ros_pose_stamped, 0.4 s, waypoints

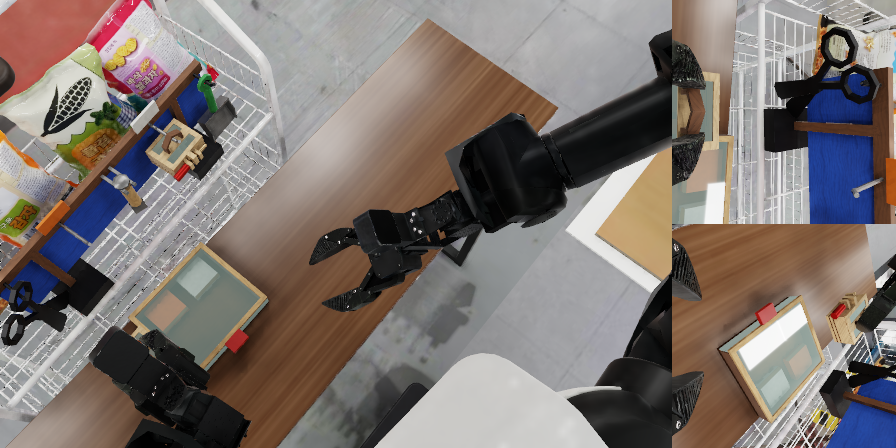R 365 -148 145, 45 60 -66, 84 -53 10, 60. L 495 106 153, 69 7 -72, 8 -100 -2, 36. Camera 169 43 1054, 24 -29 -93, -76 -65 0
right_pose: {position: {x: 0.3651, y: -0.1482, z: 0.1452}, orientation: {x: -0.787, y: -0.459, z: -0.380, w: 0.160}}
right_gripper: {position: 0.0598}
left_pose: {position: {x: 0.4952, y: 0.1062, z: 0.1526}, orientation: {x: -0.927, y: -0.033, z: -0.373, w: 0.025}}
left_gripper: {position: 0.0361}

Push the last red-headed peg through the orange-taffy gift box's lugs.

right_pose: {position: {x: 0.3524, y: -0.2470, z: 0.1433}, orientation: {x: -0.846, y: -0.332, z: -0.393, w: 0.141}}
right_gripper: {position: 0.0603}
left_pose: {position: {x: 0.5766, y: 0.0442, z: 0.2078}, orientation: {x: -0.921, y: -0.052, z: -0.385, w: 0.022}}
left_gripper: {position: 0.0000}
